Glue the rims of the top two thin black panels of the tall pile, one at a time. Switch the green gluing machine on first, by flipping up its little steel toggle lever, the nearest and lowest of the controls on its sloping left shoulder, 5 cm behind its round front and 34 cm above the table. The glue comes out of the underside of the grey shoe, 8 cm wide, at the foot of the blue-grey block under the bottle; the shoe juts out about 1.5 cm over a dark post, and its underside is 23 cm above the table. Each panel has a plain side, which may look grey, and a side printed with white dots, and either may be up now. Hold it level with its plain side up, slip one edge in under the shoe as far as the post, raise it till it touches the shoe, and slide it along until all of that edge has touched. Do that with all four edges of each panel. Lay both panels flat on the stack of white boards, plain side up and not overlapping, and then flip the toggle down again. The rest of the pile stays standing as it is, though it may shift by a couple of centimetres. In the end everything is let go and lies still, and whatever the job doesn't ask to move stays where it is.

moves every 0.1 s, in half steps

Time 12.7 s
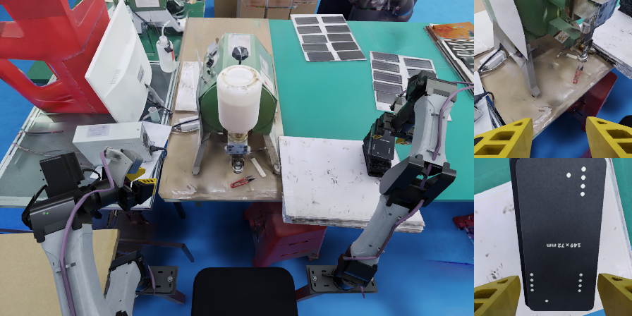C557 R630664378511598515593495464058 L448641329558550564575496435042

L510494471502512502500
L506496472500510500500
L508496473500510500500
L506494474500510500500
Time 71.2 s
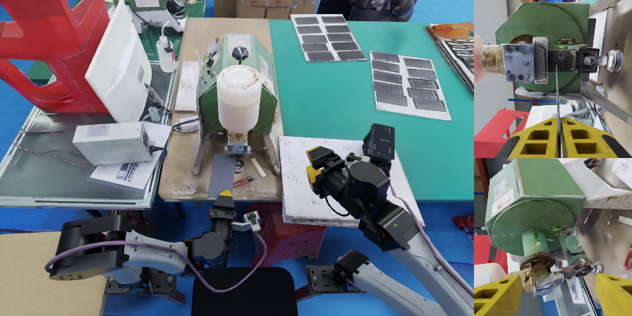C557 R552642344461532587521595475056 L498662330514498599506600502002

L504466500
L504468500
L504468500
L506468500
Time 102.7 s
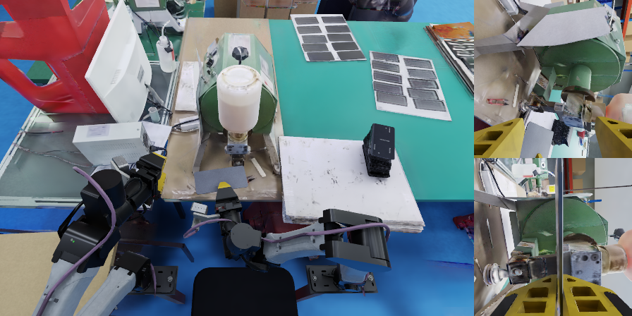C557 R494659334477494597504400495001 L456641337539532586520406526056

R530534482501452484500
R526540482501450484500
R527542486501450482500
R527544488499450482500
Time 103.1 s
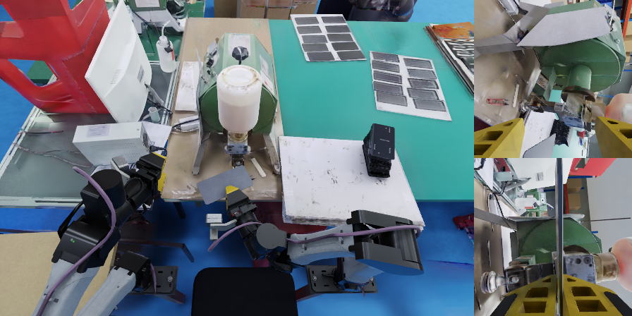C557 R498658331452491588506400493001 L456641337539532586520406526056

R525544488499450482500
R521548488500450480500
R519560488498452478500
R517566489496454476500
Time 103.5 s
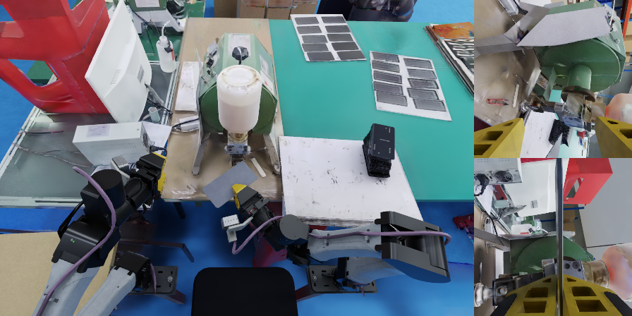C557 R501655330434487574509401491001 L456641337539532586520406526056

R515570489496454476500
R515570489494456475500
R515574489494456473500
R515574489492458475500
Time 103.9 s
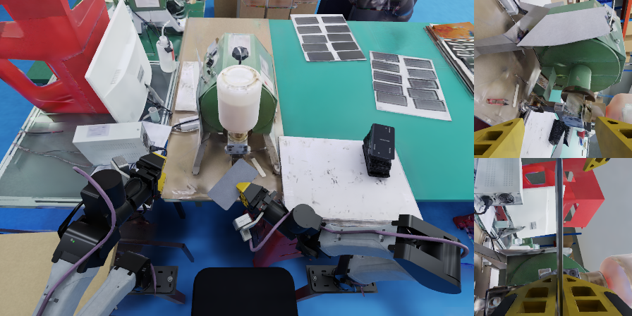C557 R504654330420485558510401488001 L456641337539532586520406526056

R517576489490458475500
R515578489488460475500
R517578489488460477500
R517578489488460477500
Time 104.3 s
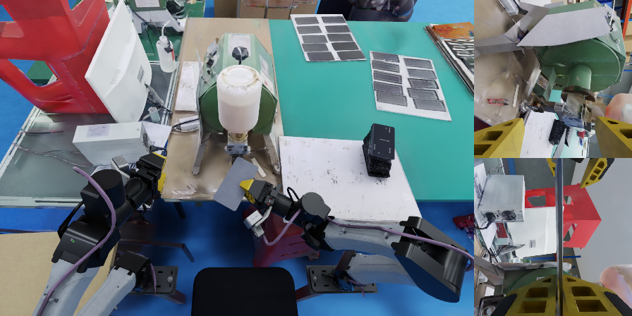C557 R506654331410486542509401487001 L456641337539532586520406526056

R519576490486460477500
R517574489486458479500
R517572491486458481500
R514564495485458483500
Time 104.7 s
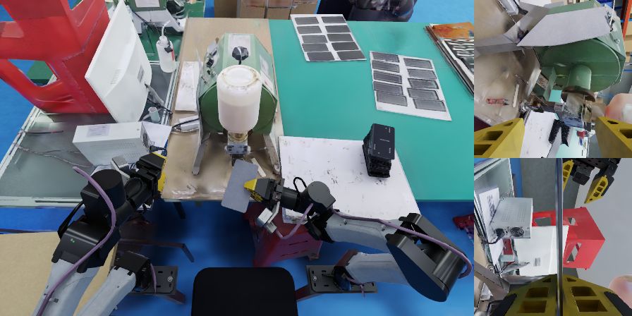C557 R509658332403490524507401488001 L456641337539532586520406526056

R516550495487458485500
R516542501489464487500
R516542505487470489500
R512546505483478489500
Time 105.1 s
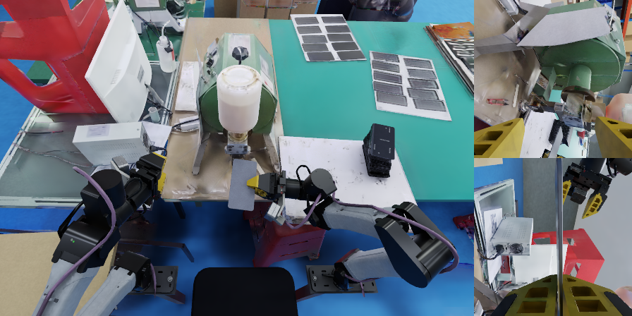C557 R510657333401491506508401486001 L456641337539532586520406526056

R509548507481488488500
R507544513481496488500
R508546521481502488500
R508548529479504488500
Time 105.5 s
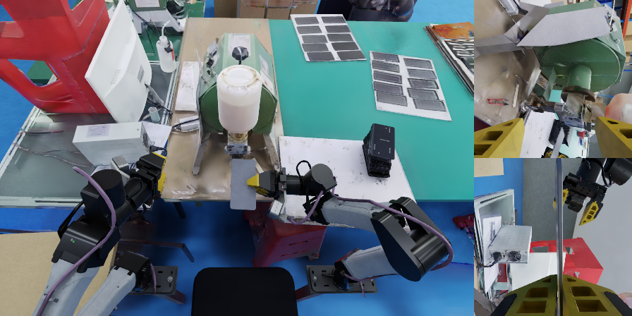C557 R511656333400491499509402485001 L456641337539532586520406526056

R508550527479506488500
R508550521479506488500
R509550517479506490500
R509550517477508490500
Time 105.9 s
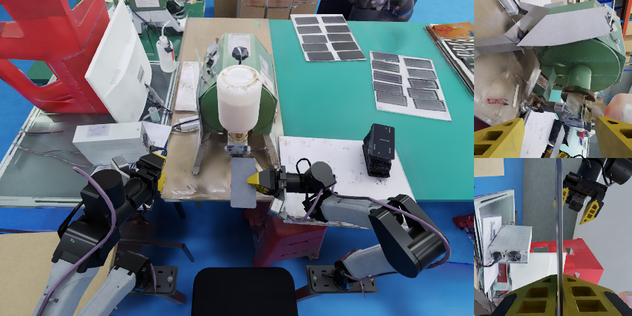C557 R511656334400491498509402485001 L456641337539532586520406526056

R507550517477508490500
R509550517479508488500
R507548515479508490500
R505540508483506491500
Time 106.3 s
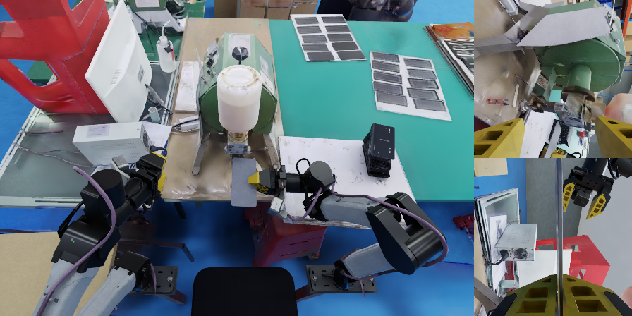C557 R511660336400494501506401490001 L456641337539532586520406526056

R504530502487504493500
R502516502492504495500
R502506500
hold
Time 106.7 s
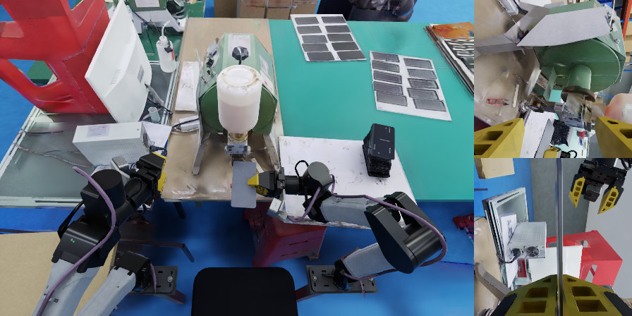C557 R512663336400497503503400496001 L456641337539532586520406526056

R500496498
R500492498
R500492498
R500492498
R500492498
R500494498
